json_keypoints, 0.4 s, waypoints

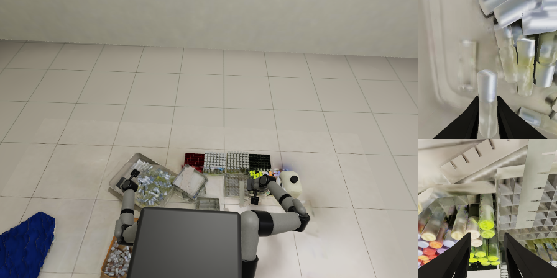R 438 -284 109, 26 -2 -97, 10 99 1, 35. L 416 498 53, 26 18 -95, -40 -88 -27, 19. Camera -159 -18 1471, 57 2 -82, 5 -100 2
{"right": {"points": [407.5, -281.6, 225.1, 435.4, -311.5, 109.0, 440.9, -256.4, 109.3]}, "left": {"points": [384.7, 477.4, 167.3, 408.5, 481.3, 48.1, 424.1, 515.6, 58.8]}}

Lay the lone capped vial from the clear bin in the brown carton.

{"right": {"points": [407.4, -281.6, 225.1, 435.3, -311.2, 109.0, 440.8, -256.7, 109.3]}, "left": {"points": [334.4, 463.9, 243.0, 358.5, 470.2, 124.4, 372.8, 499.2, 133.6]}}
